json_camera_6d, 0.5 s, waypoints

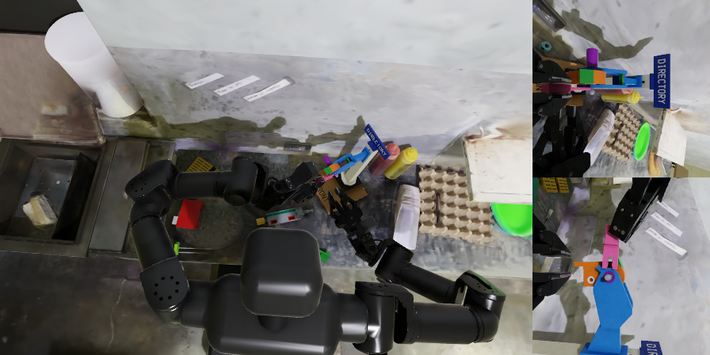R 233 55 1073, -43 -84 34, 90 -39 17, 19. L 168 12 1007, 75 -18 64, 45 84 -30, 12. Camera 1284, 1 -34 -94
{"right": {"position": [0.233, 0.055, 1.073], "rotation": [0.006, -0.377, -0.926, 0.905, -0.392, 0.166], "gripper": 0.019}, "left": {"position": [0.168, 0.012, 1.007], "rotation": [0.484, -0.511, -0.710, 0.454, 0.840, -0.295], "gripper": 0.012}}

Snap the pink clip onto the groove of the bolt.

{"right": {"position": [0.233, 0.054, 1.073], "rotation": [0.006, -0.378, -0.926, 0.905, -0.392, 0.166], "gripper": 0.020}, "left": {"position": [0.174, 0.010, 1.009], "rotation": [0.483, -0.511, -0.711, 0.453, 0.841, -0.296], "gripper": 0.000}}
